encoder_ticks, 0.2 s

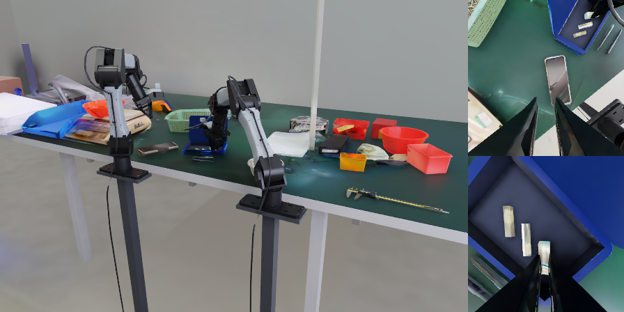R joints 48 141 119 -51 -6 -16, 353 108 24, 13 29 -95, 91 -42 -1, 14. L joints 28 84 73 -72 20 67, 269 390 165, 27 -24 -93, -64 -77 1, 28. Camera -938 -675 559, 83 44 -36, 46 -89 -1
2597,3647,3407,1465,1985,1864,14,2368,3001,2883,1230,2275,2806,28

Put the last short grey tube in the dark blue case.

2596,3644,3405,1467,1986,1862,27,2368,3001,2883,1230,2275,2806,28
